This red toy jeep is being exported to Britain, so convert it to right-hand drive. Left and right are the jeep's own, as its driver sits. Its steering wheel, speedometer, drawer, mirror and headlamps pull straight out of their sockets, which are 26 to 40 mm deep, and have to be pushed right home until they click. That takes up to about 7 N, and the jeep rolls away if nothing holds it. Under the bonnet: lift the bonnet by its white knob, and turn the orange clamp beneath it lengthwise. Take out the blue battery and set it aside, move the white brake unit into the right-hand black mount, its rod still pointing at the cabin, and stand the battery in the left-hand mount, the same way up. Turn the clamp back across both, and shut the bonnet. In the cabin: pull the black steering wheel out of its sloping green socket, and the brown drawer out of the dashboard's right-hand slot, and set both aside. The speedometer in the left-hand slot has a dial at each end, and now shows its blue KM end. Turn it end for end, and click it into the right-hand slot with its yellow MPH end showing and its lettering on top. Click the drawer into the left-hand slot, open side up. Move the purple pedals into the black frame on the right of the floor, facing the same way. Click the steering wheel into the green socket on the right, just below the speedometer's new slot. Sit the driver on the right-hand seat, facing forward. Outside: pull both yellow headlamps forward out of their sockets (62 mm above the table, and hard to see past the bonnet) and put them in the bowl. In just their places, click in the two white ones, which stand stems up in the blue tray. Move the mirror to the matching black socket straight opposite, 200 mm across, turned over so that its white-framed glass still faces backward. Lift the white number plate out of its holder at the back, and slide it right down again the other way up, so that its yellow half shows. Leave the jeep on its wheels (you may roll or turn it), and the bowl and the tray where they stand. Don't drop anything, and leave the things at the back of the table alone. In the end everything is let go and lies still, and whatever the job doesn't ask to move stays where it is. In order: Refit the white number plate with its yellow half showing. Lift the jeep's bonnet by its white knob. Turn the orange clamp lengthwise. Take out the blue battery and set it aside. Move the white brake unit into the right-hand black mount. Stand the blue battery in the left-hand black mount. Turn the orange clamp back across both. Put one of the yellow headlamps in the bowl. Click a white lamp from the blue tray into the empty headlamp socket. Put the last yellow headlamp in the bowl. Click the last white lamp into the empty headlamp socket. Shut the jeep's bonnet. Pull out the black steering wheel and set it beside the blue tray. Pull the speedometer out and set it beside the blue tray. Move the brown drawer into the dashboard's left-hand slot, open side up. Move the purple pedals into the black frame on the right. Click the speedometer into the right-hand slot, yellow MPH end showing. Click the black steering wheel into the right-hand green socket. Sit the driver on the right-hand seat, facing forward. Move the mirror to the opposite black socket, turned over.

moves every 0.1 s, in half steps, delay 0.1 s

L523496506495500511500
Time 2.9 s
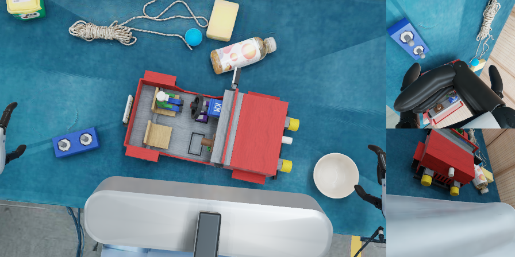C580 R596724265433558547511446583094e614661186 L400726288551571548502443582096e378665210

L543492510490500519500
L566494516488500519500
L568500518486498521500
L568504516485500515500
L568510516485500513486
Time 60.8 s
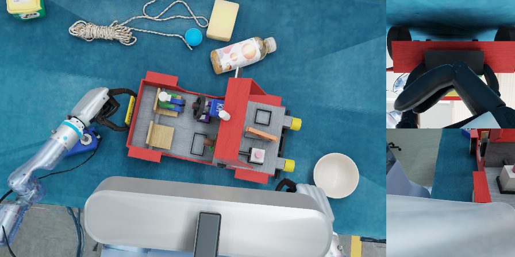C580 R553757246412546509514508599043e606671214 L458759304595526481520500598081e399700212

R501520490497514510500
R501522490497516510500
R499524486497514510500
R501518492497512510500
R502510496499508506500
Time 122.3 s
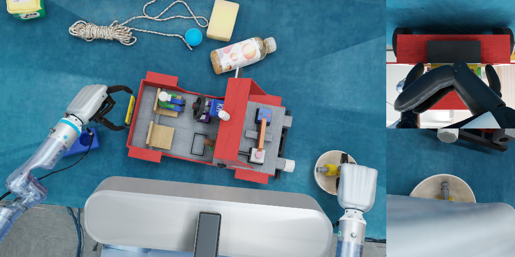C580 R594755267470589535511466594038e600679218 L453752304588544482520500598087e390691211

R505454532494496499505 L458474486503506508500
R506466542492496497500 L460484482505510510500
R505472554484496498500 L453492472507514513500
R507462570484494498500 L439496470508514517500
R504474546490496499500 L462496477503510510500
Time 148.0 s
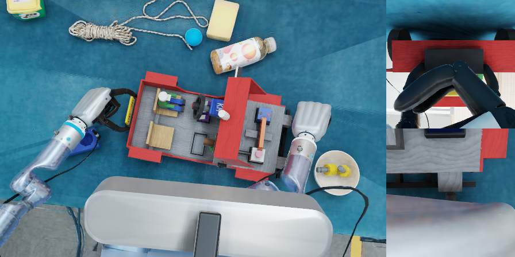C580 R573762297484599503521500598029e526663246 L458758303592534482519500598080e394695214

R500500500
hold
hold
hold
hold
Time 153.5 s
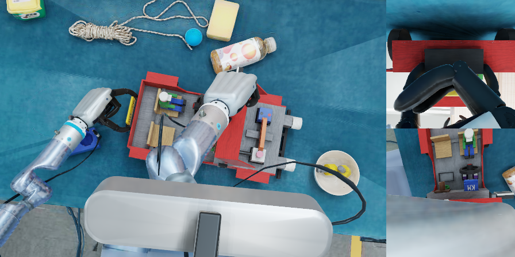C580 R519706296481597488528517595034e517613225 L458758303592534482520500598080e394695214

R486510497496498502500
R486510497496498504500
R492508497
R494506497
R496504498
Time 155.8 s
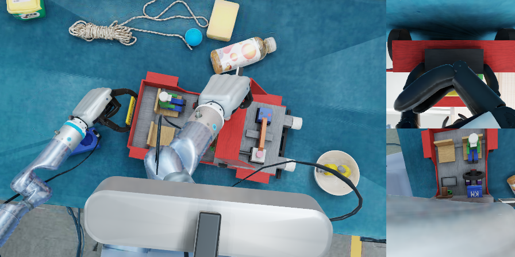C580 R516709295479597486526519595034e517614226 L458758303592534482520500598080e394695214

R503528494
R506516495500498498468
R504506500500498498468
R502500502500500498489
R502500502500500498489
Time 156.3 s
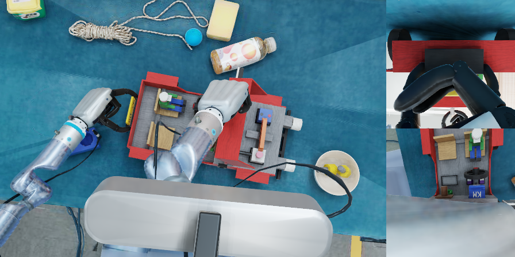C580 R516714294480597485525520595015e515616226 L458758303592534482520500598080e394695214

R504500502500500498489
R512496499502500502490
R520492498503500506490
R528490497501500508490
R534488495501500508490
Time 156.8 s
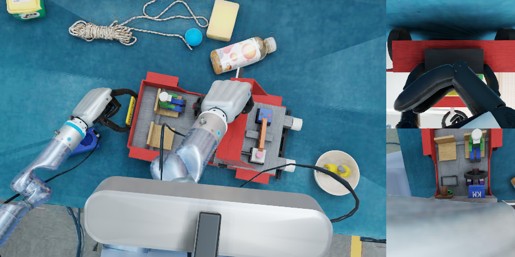C580 R517713293476596486524520595016e517614225 L458758303592534481520500598080e394695214

R538488496503500510490
R544490496503500508490
R548492496503500508490e542474498
R552492495503502510490e546474500
R556496495503500510490
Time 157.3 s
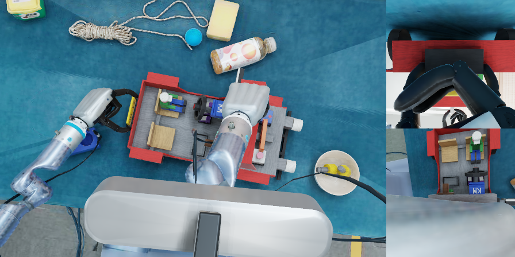C580 R525711292463592488522521595016e526606223 L459758303592534481520500598080e394695214

R558500495503500510490
R562504494503500510490
R564508492503500510490
R566514492501500510490
R563518490501500510490
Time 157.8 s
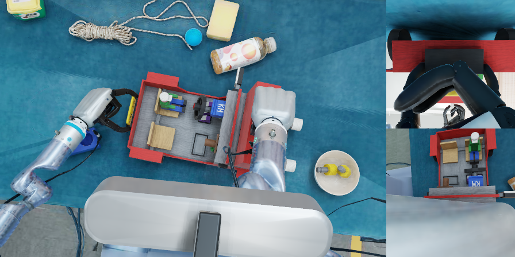C580 R536712290450586491519521596016e540603224 L459758303592534482520500598080e394695214

R559524490501500512490
R553526491503498514490
R549530491503498514490
R545530492501498514490
R541532492501500516490
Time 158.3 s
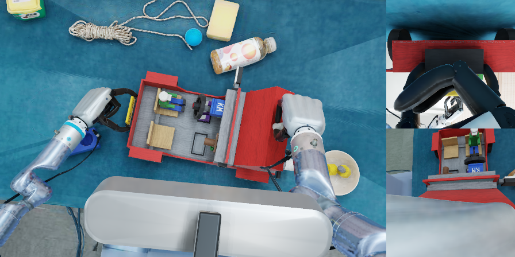C580 R547718288440579493516521596014e561606229 L458758303592534482519500598080e394695214

R539534492503500516491
R533538491503500516500
R527538491503500516500
R526540494501498516500
R500500500500500500500
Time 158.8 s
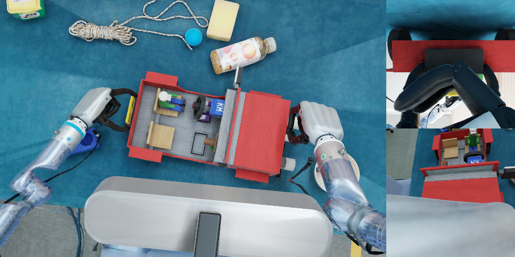C580 R555727287427569496513520597000e580616230 L458758303592534482519500598080e394695214

R500500500500500500500
R496500504
R512512495
R498502498
hold
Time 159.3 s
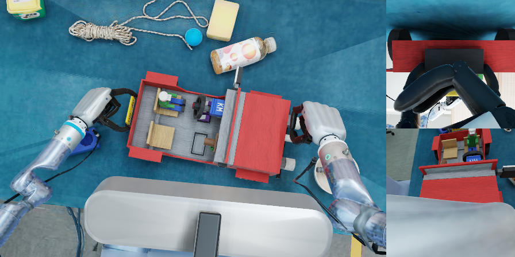C580 R556727288427569496513519597000e583618230 L458758303592534482519500598080e394695214

hold
R508518495507502507535
R513534493515504515535
R521544486516506517523
R515538491515506515505
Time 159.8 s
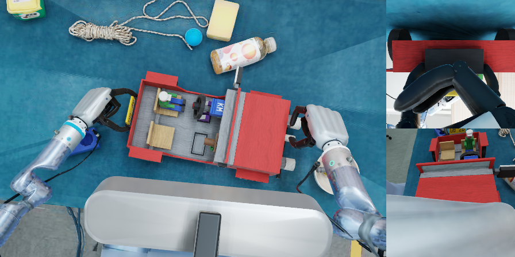C580 R558732287422562504515513598029e590627229 L458758303592534482519500598080e394695214

R516532495513504513500
R509526493511502511500
R506516495507502505500
R502512496505502506500
R504512498507502505500
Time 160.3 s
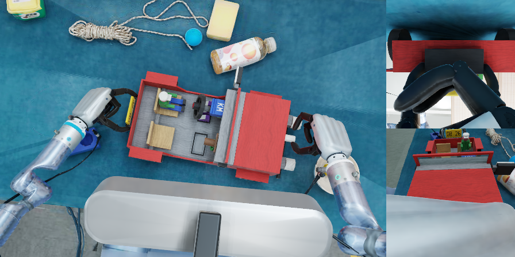C580 R560737286417555511517505598029e599640227 L458758303592534482519500598080e394695214

R508516495507502505500
R506514495505502506500
R506514495505502506500
R504514496507502507500
R502508498
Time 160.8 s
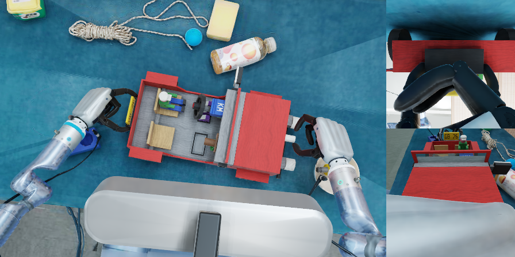C580 R562740286415550516519501598029e602646226 L458758303592534482519500598080e394695214

hold
hold
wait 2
R494510499
R492518499
R492520499
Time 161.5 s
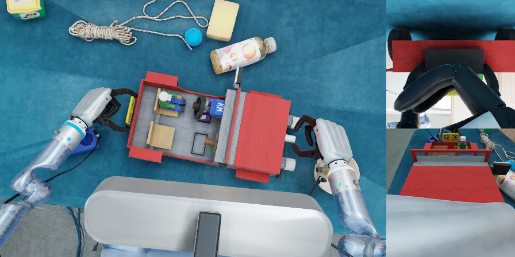C580 R561742285415549516518500598029e602650225 L458758303592534482519500598080e394695214

R498512500
R496510498
R496512500
R496514498
R496514500
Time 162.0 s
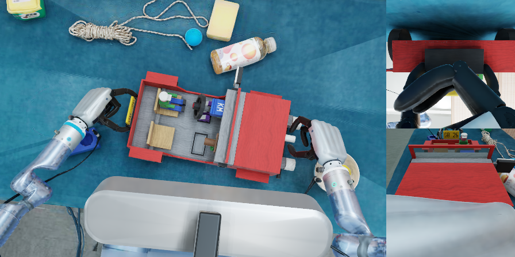C580 R560745286415549516518500598029e602653226 L458758303592534482519500598080e394695214

R496512500
R498508498498500498468
R500502498500500498468
R500502498500500500489
R500502498500500500489
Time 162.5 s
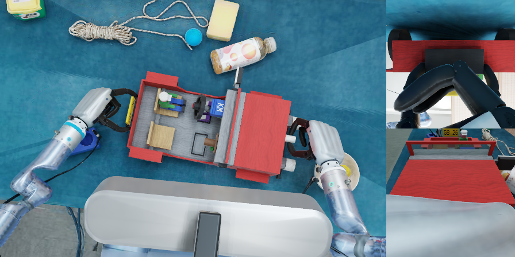C580 R560746286415550516519500598015e601655227 L458758303592534482520500598080e394695214

R498502498498500500489
R498500498
R500500498
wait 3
R498498498500500496490
R498492498497498492490 L500498500
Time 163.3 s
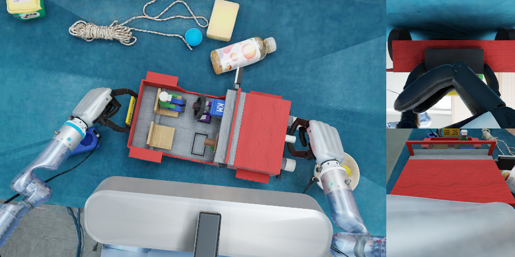C580 R560746286415551516519500598015e601654227 L458758303592534482520500598080e394695214

R494494497 L494498499
R488500497 L489498495
R484502496 L485498493
R484502496 L485498493
R484502496 L485498493
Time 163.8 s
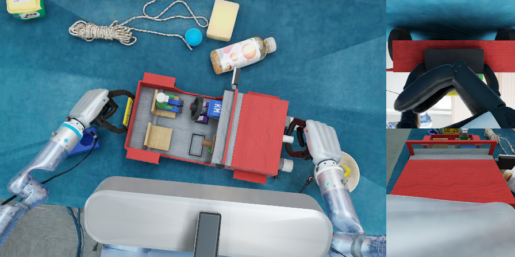C580 R558745285417553515518501598015e600653229 L456758302592534482519500598080e393694213

R484502498 L485498493500498500490
R484500498500498500490 L483498494
R482500496 L483498494
R482500496 L481498494
R482502498 L481498494500498500490
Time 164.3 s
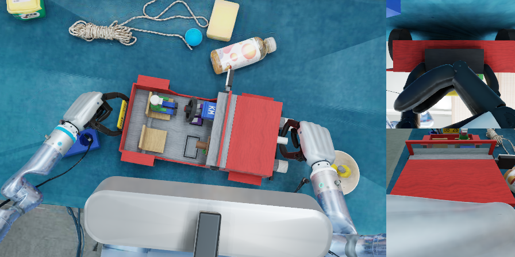C580 R554745284417553514517501599016e598655230 L452758300592534482519500598080e392693211

R482502498500498500490 L483498494
R482500496 L483498494
R482500496 L483498494502498498490
R482500496500498502490 L483498494
R482502496 L483498494
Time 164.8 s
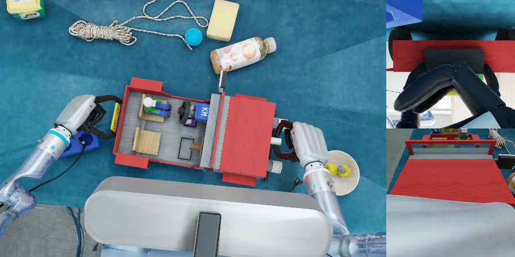C580 R550745284417554514516500599016e597656231 L448758299593534484517500598080e390692209

R482502496 L484498496500498500490
R488500497 L488498497
R488500497500498500490 L490498497
R486500495 L488498497
R488500497 L490498499
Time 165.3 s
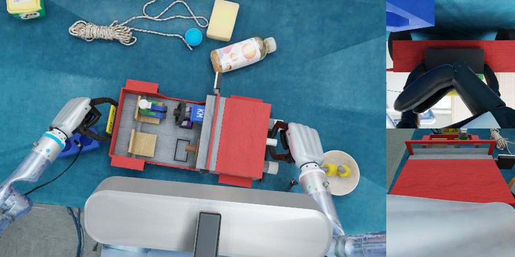C580 R548745283416553513516500599016e596657232 L446758297593534484517500599080e390691207

R492504499500498504490 L494500501
R494510499501498508490
R496508498501498506490
R496502498
R498500498
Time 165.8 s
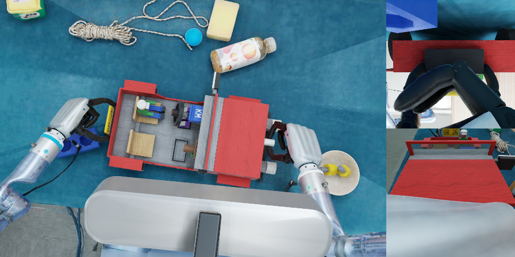C580 R547747283414550513515500599016e597659232 L445758297593534485516500599080e389691207

hold
hold
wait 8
L500500500500498500518
L500500500500498500518
L500500500500500500515
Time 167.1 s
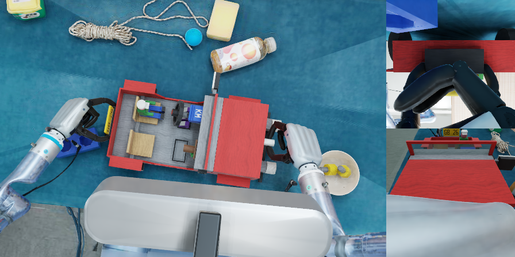C580 R546746283414550512514500599016e597659232 L445758297593534485516500599085e389691207

L500500500500500500505
hold
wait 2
L486480501
L472462505
L463440513492500499500
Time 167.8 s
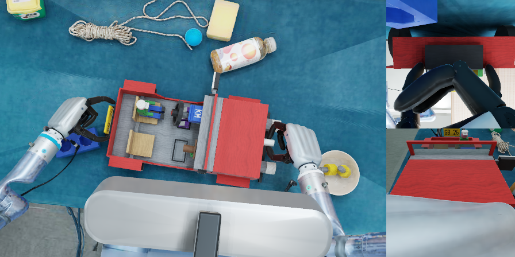C580 R546746283414550512514500599016e597659232 L442754298593534485516499599087e387685209

L466426519484502500500
L492418527481504510500
L517418529480504518500
L548442520484504526490
L557474511491504535490
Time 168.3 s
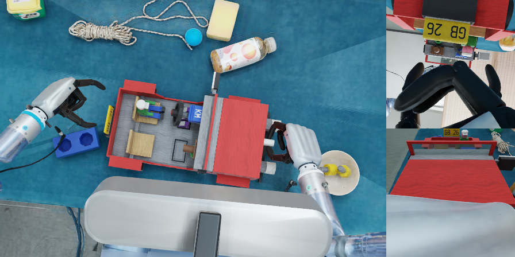C580 R546746283414550512514500599016e597659232 L443736304589539478516517597087e381664221

L546490502496502522495
L547490504496502522500
L557496505495502529500
L556490501498504520500
L548496500496502522500e547466568
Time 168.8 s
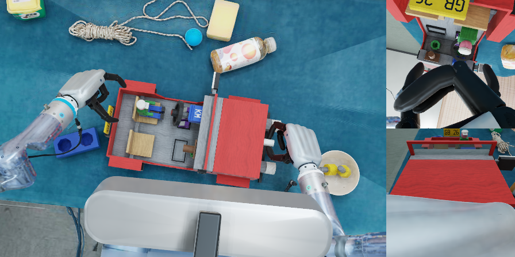C580 R546746283414550512514500599016e597659232 L456734304579556474515523596084e386656234

L557498503495500529500e570456588
L554490501498506522500
L548494501496504522500
L555498503495502531500
L555492503498502520500
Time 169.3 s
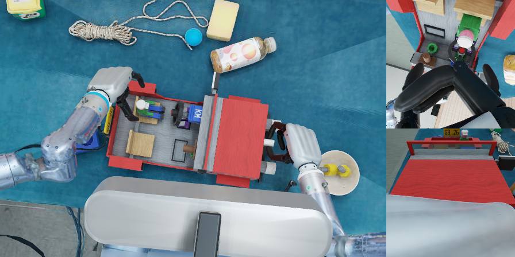C580 R546746283414550512514500599016e597659232 L471732305563572470511530595084e404649251

L550506499498502522500
L552520501499500530500
L554512495500504520500
L538524494500502518500
L530536499502500522500
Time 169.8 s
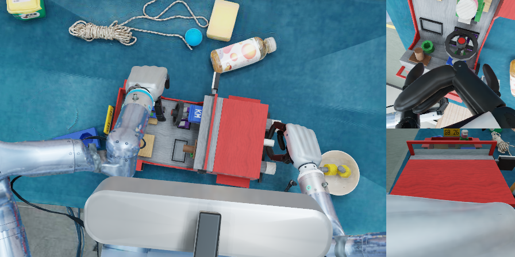C580 R546746283414550512514500599016e597659232 L482735305548582469506532595083e426648262

L540536494502504518500
L528528495501504516500
L518522498503502512500
L516520497503500508500
L510518497503500506500
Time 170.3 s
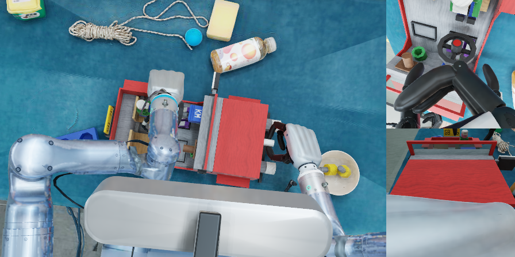C580 R546746283414550512514500599016e597659232 L489742304537588470505531595083e440653264

L508516499503500506500
L506514499501500506500
L508512499501500506500
L508512499
L506512499502502504500
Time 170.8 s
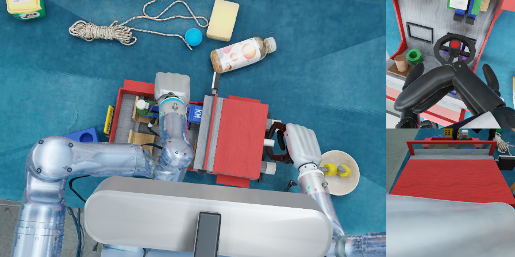C580 R546746283414550512514500599016e597659232 L492745304533590471503530595083e445656264

L502506500
hold
hold
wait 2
L498512498
L495524494
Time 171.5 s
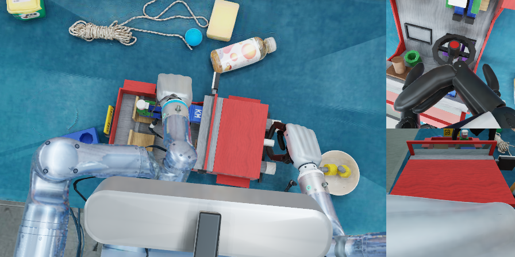C580 R546746283414550512514500599016e597659232 L492746304531591471504529596083e447657264

L493532491498502500500
L491532491
L496520496500502500460
L498508498500502500460
L500502500500502498460
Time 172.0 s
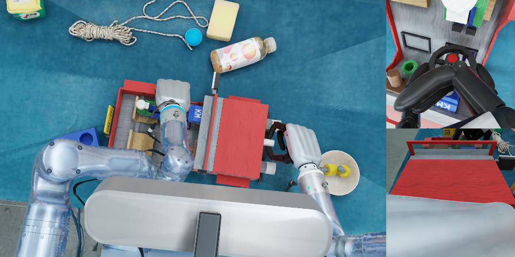C580 R546746283414550512514500599016e597659232 L491752302530591471505529596066e446660263

L500502500500500498460
L502500500500500500460
L494498501
L484496501
L472492505
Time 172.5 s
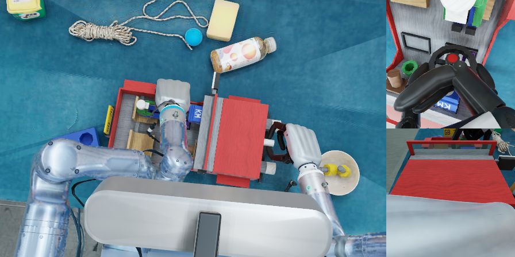C580 R546747283414550512514500599016e597659232 L490752302531591471506529596066e446660263

L467488509
L477490508
L480492506
L480492506
L480492506
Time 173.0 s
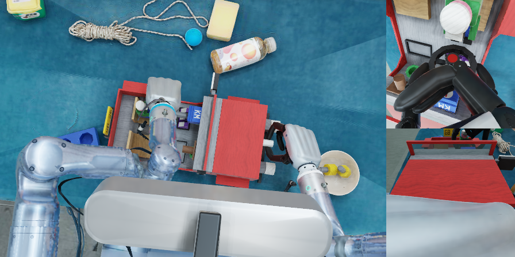C580 R546747283414550512514501599016e597659232 L485750303531591470506529595066e440658264

L482494506
L484496503
L484494503
L486494503
L490496503
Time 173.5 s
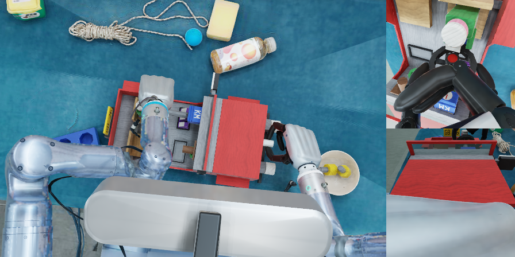C580 R546747283414550512514501599016e597659232 L480748304531591471506529596066e437656264

hold
hold
hold
L498496474498500502490
L497492450498500504490
L496468440
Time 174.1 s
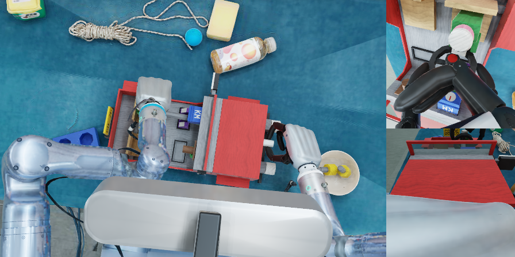C580 R546747283414550512514501599016e597659232 L480748301530591470505530595066e436654264

L493444442
L488412477500500502490
L484396505498500500490
L461400538496496498490
L438420548492494497490
